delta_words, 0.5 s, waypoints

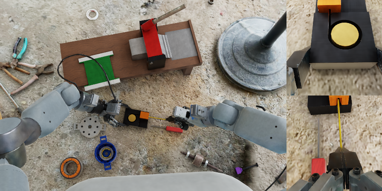R 99 1166 253, -63 77 11, 17 0 99, 2. L -60 1181 266, 75 65 -12, -17 2 -99, 70. Camera 1197, 0 96 29, 100 0 0

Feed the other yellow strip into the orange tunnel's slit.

R left 5 up 1 away 3 tipaway 0 close 2 L left 7 down 7 near 6 tipnear 1 tipleft 1 close 41
